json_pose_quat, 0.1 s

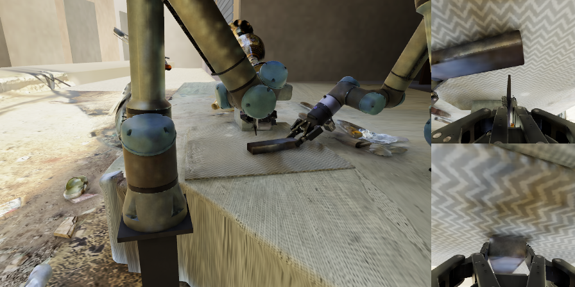R 321 -49 47, -7 74 -67, -100 -9 0, 57. L 340 102 120, 76 -13 -64, 18 98 1, 8. Camera -588 450 369, 93 -20 -31, -21 -98 0
{"right": {"position": [0.321, -0.049, 0.047], "rotation": [0.273, -0.675, 0.615, 0.303], "gripper": 0.057}, "left": {"position": [0.340, 0.102, 0.120], "rotation": [0.422, 0.083, 0.902, -0.034], "gripper": 0.008}}

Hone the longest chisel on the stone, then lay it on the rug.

{"right": {"gripper": 0.018}, "left": {"position": [0.338, 0.138, 0.147], "rotation": [0.423, 0.082, 0.902, -0.035], "gripper": 0.000}}
